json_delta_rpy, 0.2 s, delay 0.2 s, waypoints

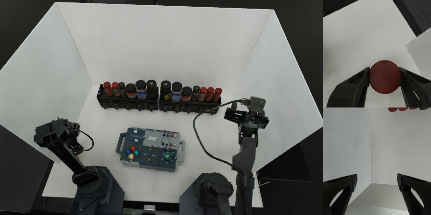R 273 -370 462, 92 -24 -31, 25 97 0, 66. L 135 481 86, -50 29 -82, 50 87 0, 41. Camera -161 -48 1096, 54 3 -84, 5 -100 0

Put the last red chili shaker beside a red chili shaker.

{"right": {"position": {"x": -0.3, "y": 0.5, "z": -0.4}, "rotation": {"roll": -0.2, "pitch": -0.3, "yaw": -0.2}, "grip": 1.00}, "left": {"position": {"x": 10.0, "y": 0.5, "z": 30.0}, "rotation": {"roll": -0.4, "pitch": -0.3, "yaw": -0.1}, "grip": 0.00}}
